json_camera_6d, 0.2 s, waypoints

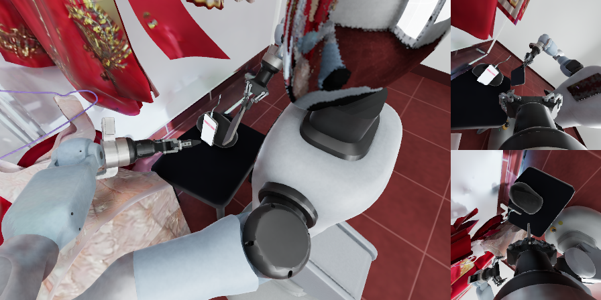R 59 -139 865, -49 78 39, 87 45 21, 9. L -97 -25 711, 83 -15 54, 55 2 -84, 102. Camera 1297, -1 -59 -81
{"right": {"position": [0.059, -0.139, 0.865], "rotation": [0.009, -0.439, 0.899, 0.869, 0.448, 0.210], "gripper": 0.009}, "left": {"position": [-0.097, -0.025, 0.711], "rotation": [-0.112, -0.989, -0.096, 0.550, 0.019, -0.835], "gripper": 0.102}}

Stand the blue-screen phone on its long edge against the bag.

{"right": {"position": [0.066, -0.134, 0.894], "rotation": [0.138, -0.333, 0.933, 0.873, 0.486, 0.044], "gripper": 0.000}, "left": {"position": [-0.117, -0.016, 0.699], "rotation": [-0.114, -0.989, -0.096, 0.561, 0.015, -0.828], "gripper": 0.104}}
